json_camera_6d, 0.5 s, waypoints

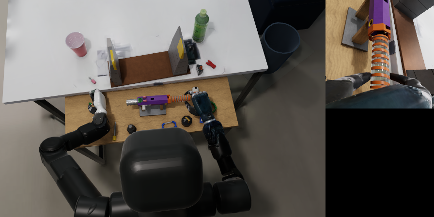R 105 -48 1239, -73 -19 65, -6 -94 -35, 24, tips -19 96 156, -25 144 171, -25 101 110, -42 106 103, -57 111 98. L -351 -30 1326, -72 -1 69, 40 -82 41, 34, tips 7 92 165, 4 139 181, 26 102 112, 42 102 104, 58 110 101. Camera 1219, -1 -33 -95
{"right": {"position": [0.105, -0.048, 1.239], "rotation": [-0.680, 0.293, -0.672, -0.061, -0.936, -0.346], "gripper": 0.024, "thumb": [-0.019, 0.096, 0.156], "index": [-0.025, 0.144, 0.171], "middle": [-0.025, 0.101, 0.110], "ring": [-0.042, 0.106, 0.103], "little": [-0.057, 0.111, 0.098]}, "left": {"position": [-0.351, -0.030, 1.326], "rotation": [-0.559, -0.579, -0.593, 0.404, -0.815, 0.415], "gripper": 0.034, "thumb": [0.007, 0.092, 0.165], "index": [0.004, 0.139, 0.181], "middle": [0.026, 0.102, 0.112], "ring": [0.042, 0.102, 0.104], "little": [0.058, 0.110, 0.101]}}

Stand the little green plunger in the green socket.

{"right": {"position": [0.105, -0.047, 1.239], "rotation": [-0.680, 0.292, -0.672, -0.060, -0.936, -0.346], "gripper": 0.000, "thumb": [-0.019, 0.096, 0.157], "index": [-0.025, 0.144, 0.171], "middle": [-0.025, 0.101, 0.110], "ring": [-0.042, 0.106, 0.103], "little": [-0.057, 0.111, 0.098]}, "left": {"position": [-0.355, -0.027, 1.329], "rotation": [-0.568, -0.576, -0.589, 0.398, -0.818, 0.415], "gripper": 0.039, "thumb": [0.007, 0.092, 0.165], "index": [0.004, 0.139, 0.181], "middle": [0.026, 0.102, 0.112], "ring": [0.042, 0.102, 0.104], "little": [0.058, 0.110, 0.101]}}
